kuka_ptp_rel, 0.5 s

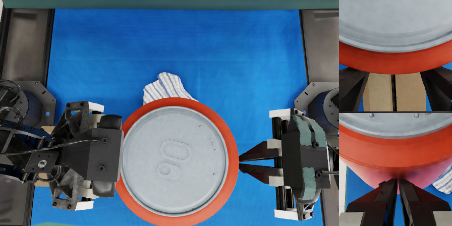R joints 37 -17 8 -29 64 42, -153 -108 359, 2 71 -71, 100 -2 0, 0. L joints -28 -11 -2 12 78 -25, -144 110 345, -1 -47 -88, -100 5 -2, 51. Camera -164 10 793, 21 1 -98, 1 -100 -1

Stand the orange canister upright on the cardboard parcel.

R: PTP_REL {A1 -8.07, A2 10.47, A3 -11.05, A4 7.31, A5 -4.44, A6 -10.25}
L: PTP_REL {A1 -9.93, A2 -10.34, A3 9.75, A4 5.76, A5 4.29, A6 -10.83}
